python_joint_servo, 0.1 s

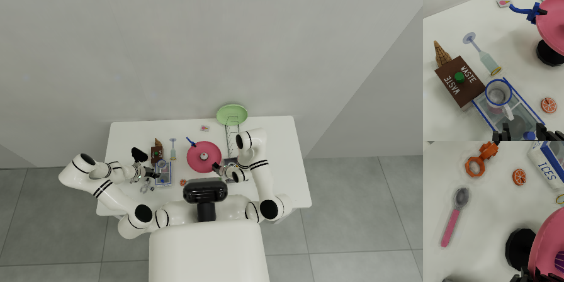R joints 105 92 -35 116 -6 -46 -110, 323 -59 115, 43 32 -84, 67 51 54, 6. L joints -72 -43 25 -108 -66 -7 142, 319 260 155, 29 -32 -90, -62 -78 7, 40. Camera -187 -10 1438, 46 -3 -89, -9 -100 -1
right.servo_j([1.835, 1.606, -0.617, 2.026, -0.103, -0.802, -1.922])
right.gripper.move(0.006)
left.servo_j([-1.259, -0.755, 0.445, -1.881, -1.160, -0.123, 2.487])
left.gripper.move(0.040)

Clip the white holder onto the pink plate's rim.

right.gripper.move(0.000)
left.servo_j([-1.494, -0.825, 0.782, -1.816, -1.018, -0.242, 2.181])
left.gripper.move(0.039)
